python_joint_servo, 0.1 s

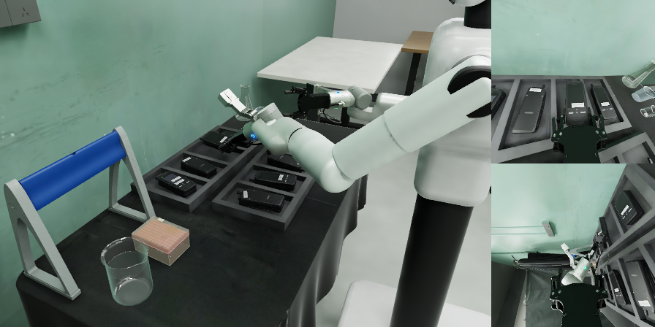R joints -8 30 1 -106 124 34 -7, 474 -152 210, 74 68 1, 0 1 -100, 70. L joints -48 1 59 -58 -67 21 34, 642 -51 76, 77 -26 -58, -14 -96 25, 53. Camera 46 928 650, 41 -76 -50, -88 -47 0
right.servo_j([-0.143, 0.519, 0.021, -1.853, 2.161, 0.593, -0.127])
right.gripper.move(0.070)
left.servo_j([-0.833, 0.011, 1.021, -1.004, -1.175, 0.370, 0.587])
left.gripper.move(0.053)

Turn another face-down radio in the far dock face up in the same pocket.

right.servo_j([-0.175, 0.554, 0.063, -1.865, 2.197, 0.622, -0.132])
left.servo_j([-0.879, -0.051, 1.096, -0.897, -1.107, 0.398, 0.626])
left.gripper.move(0.041)
